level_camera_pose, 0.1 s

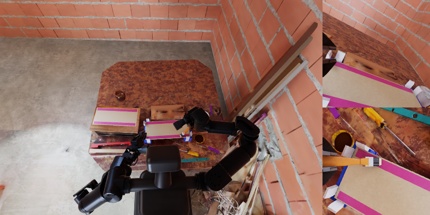R 200 1145 495, 9 100 2, -47 2 88, 17. L -135 1156 446, 36 32 88, 43 78 -46, 14. Camera 1328, -1 87 50, 100 1 0
R550786374509600502453502588017 L466789362536532588543578454014

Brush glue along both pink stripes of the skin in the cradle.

R554786374509600502453502588000 L466789361536532588543578454015
